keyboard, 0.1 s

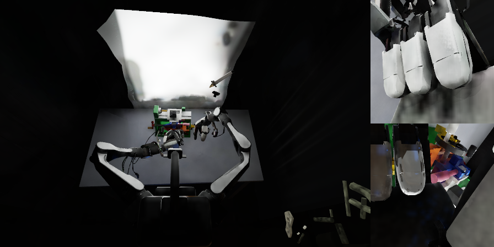R 123 1168 570, -60 21 -77, 35 -80 -49, 89, tips 34 133 70, 39 17 79, 26 76 4, 40 74 -8, 53 73 -26. L -39 1129 597, 28 62 74, 96 -23 -17, 28, tips 36 -101 71, 36 -46 72, 20 -73 12, 33 -72 -2, 47 -71 -16. Camera 1301, 2 86 51, 100 -2 0

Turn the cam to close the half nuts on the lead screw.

R> z5 L> a6 f4 s3 i2 e3 j2 x1
